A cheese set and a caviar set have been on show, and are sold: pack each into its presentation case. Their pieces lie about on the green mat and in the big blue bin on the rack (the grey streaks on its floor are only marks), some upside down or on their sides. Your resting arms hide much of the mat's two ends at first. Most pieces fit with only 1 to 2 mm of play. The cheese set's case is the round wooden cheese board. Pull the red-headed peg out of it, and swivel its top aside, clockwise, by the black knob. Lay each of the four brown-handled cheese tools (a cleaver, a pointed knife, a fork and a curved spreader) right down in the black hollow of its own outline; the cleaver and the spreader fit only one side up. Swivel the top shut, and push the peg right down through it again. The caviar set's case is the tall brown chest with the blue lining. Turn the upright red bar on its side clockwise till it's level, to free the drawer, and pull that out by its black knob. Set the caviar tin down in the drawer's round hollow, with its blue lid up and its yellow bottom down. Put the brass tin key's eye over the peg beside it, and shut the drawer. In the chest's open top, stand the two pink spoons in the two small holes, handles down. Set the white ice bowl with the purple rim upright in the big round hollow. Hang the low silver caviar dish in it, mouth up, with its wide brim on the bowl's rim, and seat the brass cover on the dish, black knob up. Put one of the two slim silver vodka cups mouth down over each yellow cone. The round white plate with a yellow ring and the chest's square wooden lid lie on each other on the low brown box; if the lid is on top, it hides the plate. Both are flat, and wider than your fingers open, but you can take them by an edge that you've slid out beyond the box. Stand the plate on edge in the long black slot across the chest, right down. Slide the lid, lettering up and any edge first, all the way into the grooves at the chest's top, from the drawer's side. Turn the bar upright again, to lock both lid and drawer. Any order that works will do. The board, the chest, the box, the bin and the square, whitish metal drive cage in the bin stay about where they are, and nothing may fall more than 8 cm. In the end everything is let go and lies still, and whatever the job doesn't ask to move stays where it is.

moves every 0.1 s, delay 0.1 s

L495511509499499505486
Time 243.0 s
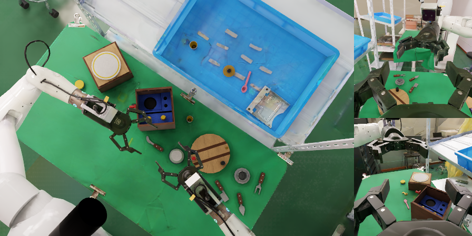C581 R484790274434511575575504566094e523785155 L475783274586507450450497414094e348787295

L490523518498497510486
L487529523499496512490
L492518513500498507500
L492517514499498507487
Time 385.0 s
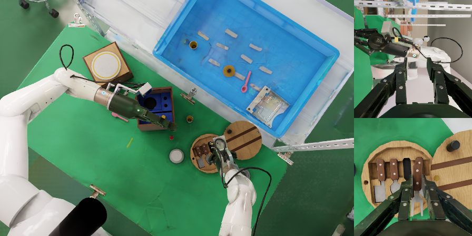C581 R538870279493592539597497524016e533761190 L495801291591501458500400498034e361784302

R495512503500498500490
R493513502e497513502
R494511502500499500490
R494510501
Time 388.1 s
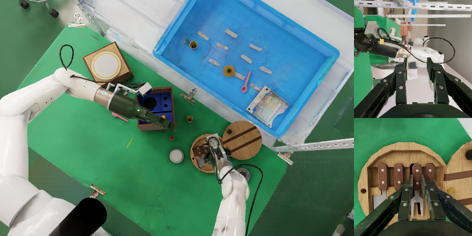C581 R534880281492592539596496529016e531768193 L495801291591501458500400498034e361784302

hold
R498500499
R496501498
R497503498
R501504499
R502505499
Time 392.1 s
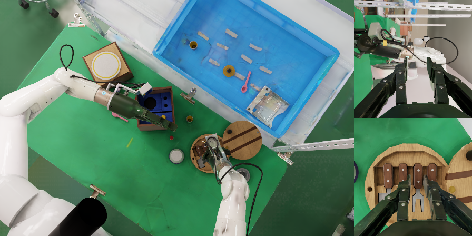C581 R532876281491592538595497530023e532765193 L495801291591501458500400498034e361784302

R503491502
hold
hold
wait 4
R513496508501496495486
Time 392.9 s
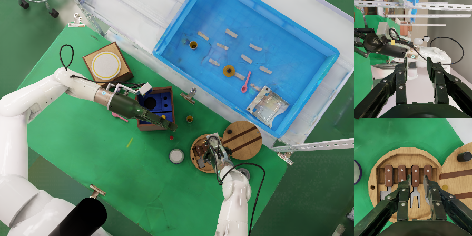C581 R533872281492592538595496530023e532762192 L495801291591501458500400498034e361784302

R526492515501491489486
R520493514501494492491
R518493516501494492489
R525493518501491489491
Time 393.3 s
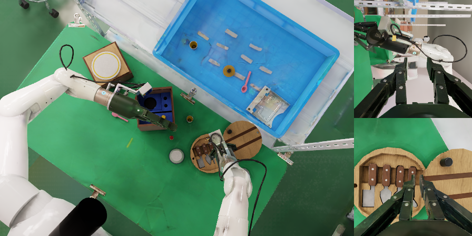C581 R541869285498592539592486537006e532761195 L495801291591501458500400498034e361784302

R518493515501493492500
R514494513501494493500
R517495512500493491500
R519494514501494491500
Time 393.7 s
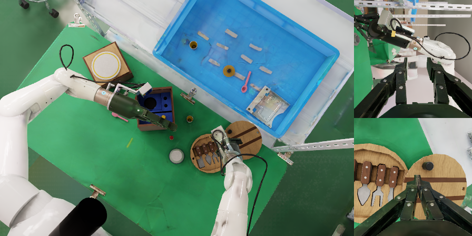C581 R549867290506592540585475546000e531760199 L495801291591501458500400498034e361784302

R510496510501496495500
R508498508500497496500
R510498508500497495500
R509498509500497495500
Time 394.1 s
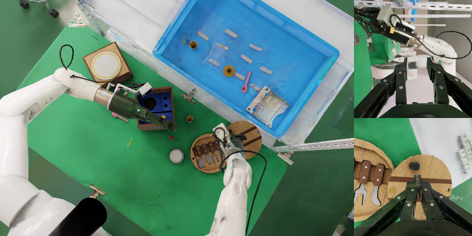C581 R554866293511591540580468551000e530760202 L495801291591501458500400498034e361784302

R507499506500497496500
R506498506500497497500
R506498506500497497500
R505498506501498497500
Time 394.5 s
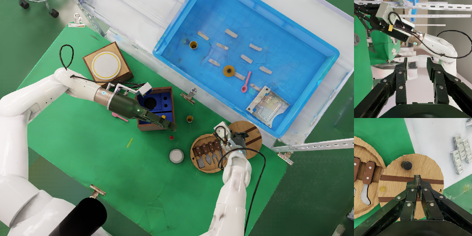C581 R557865295514590541576464554000e529759204 L495801291591501458500400498034e361784302

R506499506501498497500
R504500503
hold
R499501501
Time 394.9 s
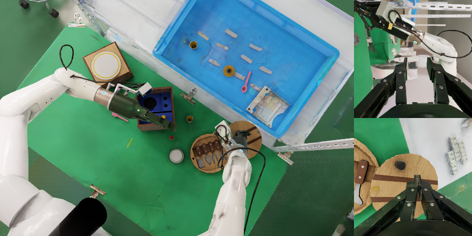C581 R559864297516589542574461555000e529759204 L495801291591501458500400498034e361784302

R499501501
R499501501
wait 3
R500513500
R499525500
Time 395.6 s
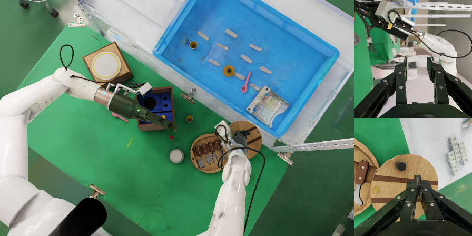C581 R559865297516589542574461555000e528760205 L495801291591501458500400498034e361784302

R492526500
R487519503498499501500
R481509506498499503500
R476503506498500504500
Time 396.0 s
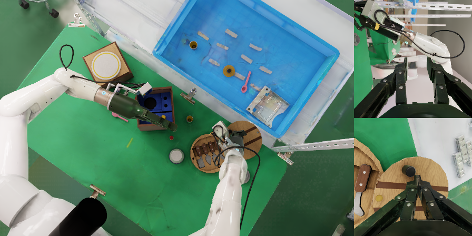C581 R557874298516590541574462556000e527764207 L495801291591501458500400498034e361784302

R473500504498500505500
R473499503497499505500
R474499500497500505500
R474498498496500505500
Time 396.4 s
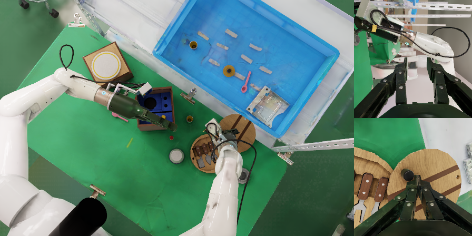C581 R547875298510592537576469557000e525764211 L495801291591501458500400498034e361784302

R475499493495500505500
R476499491495500505500
R478499488495500505500
R480499485495500505500
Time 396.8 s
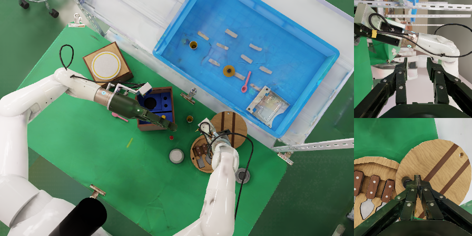C581 R538875295504595531578478559000e523762214 L495801291591501458500400498034e361784302

R483499482495500505500
R485499480495500505500
R490499478496500504500
R495499476496501503500
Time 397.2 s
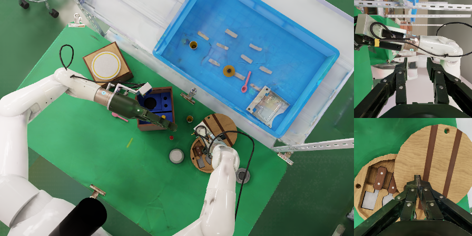C581 R531875288498597524578487561000e524761214 L495801291591501458500400498034e361784302

R500500474496501502500
R503500474497501502500
R507500474
R510500474
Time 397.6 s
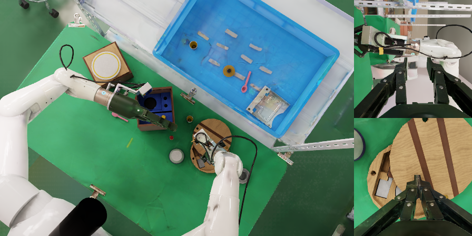C581 R530875279495598521579492561000e526760209 L495801291591501458500400498034e361784302

R513500475
R516500476499501499500
R516500481
R515501485500501498500
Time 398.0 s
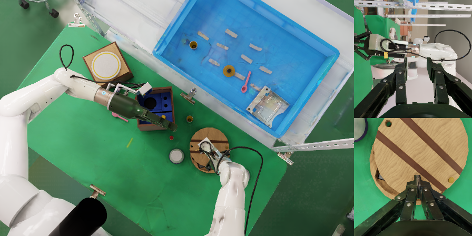C581 R535875271495598520579492561000e530760201 L495801291591501458500400498034e361784302

R513501488
R511500490500500498500
R508500493
R504500497
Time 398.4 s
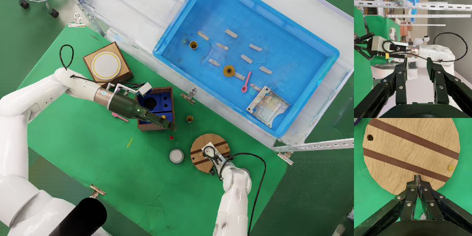C581 R538875267497598520579490561000e531759197 L495801291591501458500400498034e361784302

R502483495500501500530
R499466493500501500530
R501472497501500499523
R503489500501500499506
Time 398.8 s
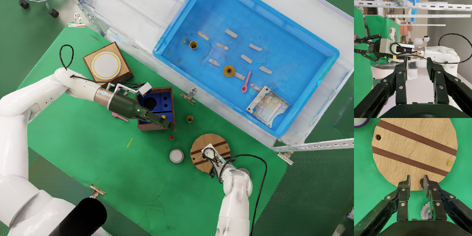C581 R538868265497598520579490560026e532756195 L495801291591501458500400498034e361784302

R501499498
R501499498
R501499498
hold
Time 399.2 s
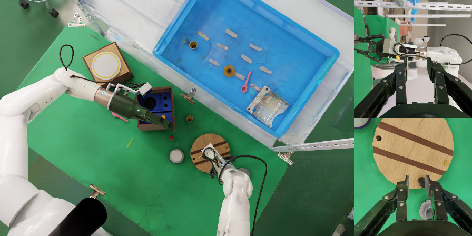C581 R538866265497598521579489560029e533755194 L495801291591501458500400498034e361783302

hold
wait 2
L493505502508502501500
L486510505515503503500
L483512508518504504500
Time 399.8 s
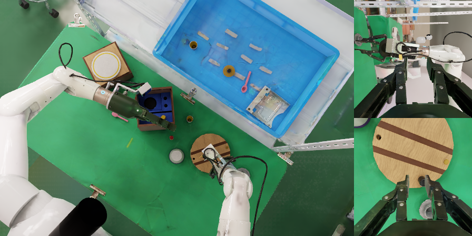C581 R538866265497598521579489560029e533755194 L493802291590505457501400491034e360782302

L483512506518504504500
L483512507518505505500
L483513507518506505500
L483512507518506505500
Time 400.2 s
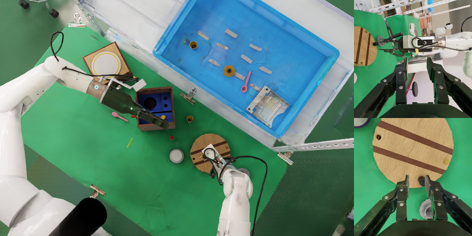C581 R538866265497598521579489560029e533755194 L487807294586522455506406466034e357773305

L482513507517506505500
L482512507517507505500
L482513507517507505500
L482512507517508505500
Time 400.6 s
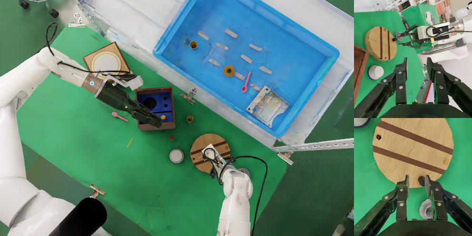C581 R538866265497598521579489560029e533755194 L480812296580539455508418443034e357765308

L481513506516508506500
L482512507516509506500
L481513506516510506500
L482512507515510506500
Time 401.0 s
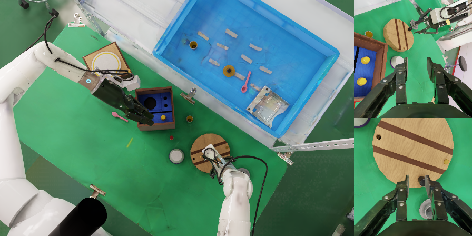C581 R538866265497598521579489560029e533755194 L472817299571556457506435425034e358758309

L482513506515510506500
L482513506515510507500
L481513505514511507500
L482512506514512507500
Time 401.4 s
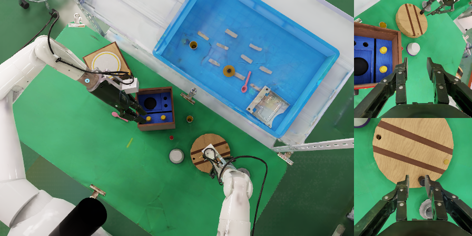C581 R538866265497598521579489560029e533755194 L465823302559571462500452412034e361751310

L481513507513512507500
R487501507500499502500 L484511506511511506500
R473502514500499504500 L485511505510510506500
R466502518501498505500 L488509504509509505500e508484500
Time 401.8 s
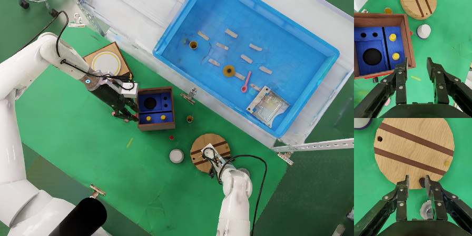C581 R536866266496598521579490560029e533755195 L457828304547582467489468406034e365746311

R465502517501497505500 L488508504508509505500e509484500
R465503518501497505500 L488508505508509505500
R465502518501498505500 L488508505507509505500
R466502518501498504506 L487509504507509506500
